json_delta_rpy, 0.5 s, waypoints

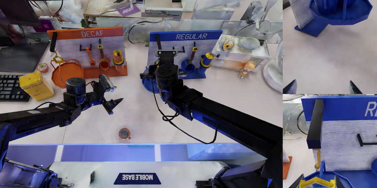R 418 -87 203, 94 6 -34, 7 -100 -1, 33. L 344 86 93, 49 -76 -42, -84 -54 0, 62. Camera 0 -5 716, 48 -2 -88, 1 -100 2

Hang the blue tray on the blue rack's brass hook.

{"right": {"position": {"x": 14.2, "y": 1.8, "z": -0.3}, "rotation": {"roll": 0.0, "pitch": 0.1, "yaw": 0.6}, "grip": 0.21}, "left": {"position": {"x": 1.9, "y": 0.0, "z": 2.7}, "rotation": {"roll": -0.3, "pitch": -0.3, "yaw": 0.4}, "grip": 0.72}}
